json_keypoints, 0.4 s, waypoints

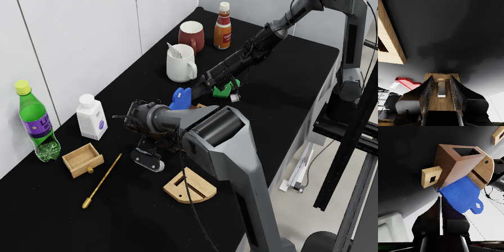R 384 -94 63, 58 62 -53, -28 76 58, 0. L 361 70 29, -1 -50 -86, 100 -4 1, 36. Camera -2 635 787, 33 -61 -72, -88 -48 0
{"right": {"points": [314.6, -168.2, 125.9, 387.0, -101.3, 56.7, 381.3, -86.0, 68.4]}, "left": {"points": [362.2, 130.4, 133.1, 388.8, 69.0, 29.7, 332.9, 71.0, 29.2]}}

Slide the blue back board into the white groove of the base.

{"right": {"points": [314.6, -163.7, 121.7, 385.0, -94.9, 52.4, 379.2, -79.9, 64.3]}, "left": {"points": [363.1, 128.8, 132.4, 371.9, 66.9, 29.5, 351.9, 67.7, 29.3]}}
